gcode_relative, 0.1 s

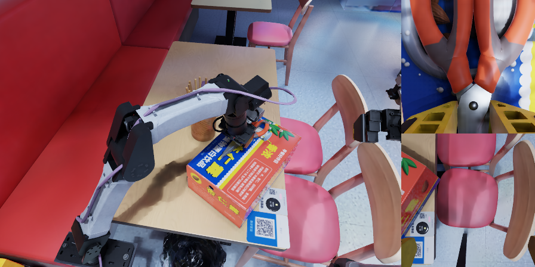R 275 -353 319, 47 0 -88, 2 -100 1, 94. L 355 -45 153, 27 -17 -95, -52 -85 0, 27. Camera -122 -4 725, 64 11 -76, 16 -99 0

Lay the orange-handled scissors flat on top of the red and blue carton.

T2 G91 G1 X0.4 Y-0.4 Z-0.1 A0.2 B0.2 C-0.3 S66.2
